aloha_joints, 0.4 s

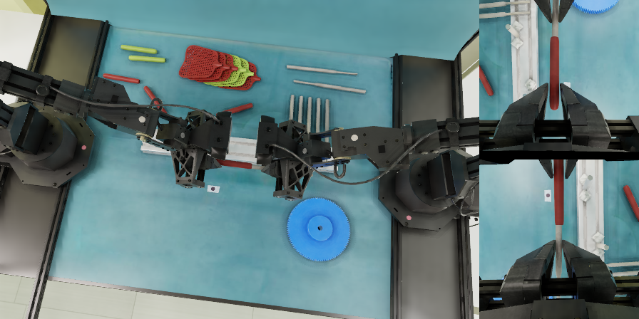R joints 6 -9 32 -4 35 8, -29 -72 162, 0 53 -85, 100 0 0, 8. L joints -4 -3 26 3 33 -6, -26 32 160, -1 -55 -84, -100 1 0, 12. Camera -239 -27 897, 29 2 -96, 11 -99 1
[-0.073, -0.054, 0.463, 0.055, 0.573, -0.108, 0.19, 0.111, -0.158, 0.566, -0.071, 0.615, 0.140, 0.13]

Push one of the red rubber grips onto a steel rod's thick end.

[-0.074, -0.054, 0.462, 0.057, 0.564, -0.110, 0.58, 0.115, -0.156, 0.559, -0.079, 0.610, 0.147, 0.00]
